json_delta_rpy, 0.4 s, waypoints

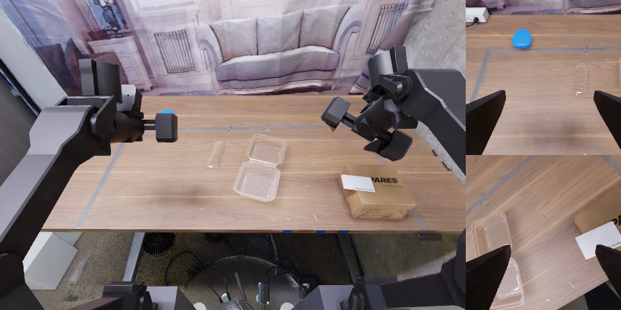R 347 -270 250, 50 -8 -87, -55 -80 -24, 85. L 355 246 284, 76 -1 -65, -2 -100 -1, 86. Camera -64 31 633, 68 0 -73, -1 -100 -1

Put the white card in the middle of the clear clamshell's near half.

{"right": {"position": {"x": -4.4, "y": -14.8, "z": -18.4}, "rotation": {"roll": 6.2, "pitch": 11.6, "yaw": -24.2}, "grip": 0.96}}
